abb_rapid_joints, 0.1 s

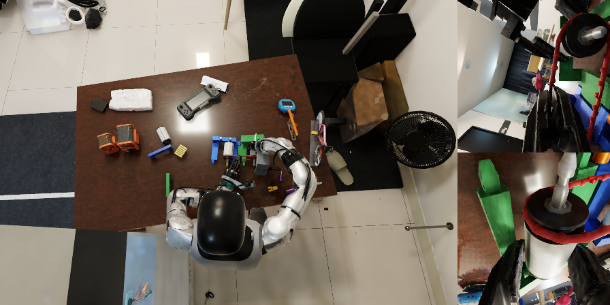R joints -86 -48 81 29 -38 -44 33, 353 -107 64, 28 24 -93, 9 96 27, 40. L joints -51 23 -92 -2 -3 52 59, 303 -39 74, 91 -40 6, -3 -20 -98, 4. Camera 1 -12 1078, 31 2 -95, 1 -100 -1
T_ROB_R: MoveAbsJ [-85.5,-48.0,81.2,29.2,-37.9,-43.8,33.1], vmax, fine, tool0;
T_ROB_R: g_MoveTo 39.6;
T_ROB_L: MoveAbsJ [-50.8,23.5,-92.0,-2.3,-2.8,51.7,58.7], vmax, fine, tool0;
T_ROB_L: g_MoveTo 3.9;

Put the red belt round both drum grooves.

T_ROB_R: MoveAbsJ [-85.4,-48.0,81.1,29.2,-37.9,-43.8,33.1], vmax, fine, tool0;
T_ROB_R: g_MoveTo 28.7;
T_ROB_L: MoveAbsJ [-50.7,23.3,-92.1,-2.3,-2.5,51.9,59.0], vmax, fine, tool0;
T_ROB_L: g_MoveTo 18.9;
